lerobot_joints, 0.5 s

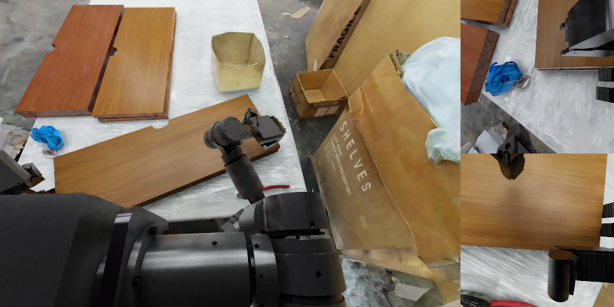R joints -87 98 -124 112 104 106 64, 435 -438 77, 11 29 -95, 9 95 30, 124, tips -60 -29 152, -110 -179 144, -82 -195 141, -6 -90 64. L joints -137 -41 -41 97 -99 -111 -67, 285 400 113, 58 47 -67, -28 -65 -70, 123, tips -61 50 146, -93 189 127, -71 214 122, -11 105 33. Camera 27 -297 758, 44 -4 -90, -4 -100 2
{"right_j1.pos": -86.5, "right_j2.pos": 98.3, "right_j3.pos": -124.4, "right_j4.pos": 112.1, "right_j5.pos": 104.0, "right_j6.pos": 106.0, "right_j7.pos": 64.3, "right_grip.pos": 100, "right_thumb_x.pos": -60.5, "right_thumb_y.pos": -28.5, "right_thumb_z.pos": 151.8, "right_index_x.pos": -109.8, "right_index_y.pos": -178.9, "right_index_z.pos": 143.6, "right_middle_x.pos": -81.9, "right_middle_y.pos": -194.9, "right_middle_z.pos": 140.8, "right_ring_x.pos": -5.6, "right_ring_y.pos": -90.1, "right_ring_z.pos": 64.0, "left_j1.pos": -137.5, "left_j2.pos": -40.5, "left_j3.pos": -40.9, "left_j4.pos": 96.5, "left_j5.pos": -99.1, "left_j6.pos": -110.9, "left_j7.pos": -66.8, "left_grip.pos": 95, "left_thumb_x.pos": -61.4, "left_thumb_y.pos": 50.1, "left_thumb_z.pos": 145.8, "left_index_x.pos": -93.0, "left_index_y.pos": 189.1, "left_index_z.pos": 127.0, "left_middle_x.pos": -70.6, "left_middle_y.pos": 214.0, "left_middle_z.pos": 121.6, "left_ring_x.pos": -10.9, "left_ring_y.pos": 104.8, "left_ring_z.pos": 32.8}

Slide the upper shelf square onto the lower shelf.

{"right_j1.pos": -86.7, "right_j2.pos": 96.7, "right_j3.pos": -121.7, "right_j4.pos": 113.8, "right_j5.pos": 106.6, "right_j6.pos": 105.5, "right_j7.pos": 63.1, "right_grip.pos": 100, "right_thumb_x.pos": -60.4, "right_thumb_y.pos": -28.3, "right_thumb_z.pos": 151.8, "right_index_x.pos": -102.6, "right_index_y.pos": -169.2, "right_index_z.pos": 146.2, "right_middle_x.pos": -80.2, "right_middle_y.pos": -192.4, "right_middle_z.pos": 141.6, "right_ring_x.pos": -5.6, "right_ring_y.pos": -90.1, "right_ring_z.pos": 63.9, "left_j1.pos": -137.1, "left_j2.pos": -39.7, "left_j3.pos": -40.6, "left_j4.pos": 97.9, "left_j5.pos": -99.3, "left_j6.pos": -110.5, "left_j7.pos": -67.7, "left_grip.pos": 96, "left_thumb_x.pos": -61.5, "left_thumb_y.pos": 50.2, "left_thumb_z.pos": 145.8, "left_index_x.pos": -93.1, "left_index_y.pos": 189.2, "left_index_z.pos": 126.9, "left_middle_x.pos": -70.3, "left_middle_y.pos": 213.7, "left_middle_z.pos": 121.8, "left_ring_x.pos": -11.1, "left_ring_y.pos": 104.8, "left_ring_z.pos": 32.4}
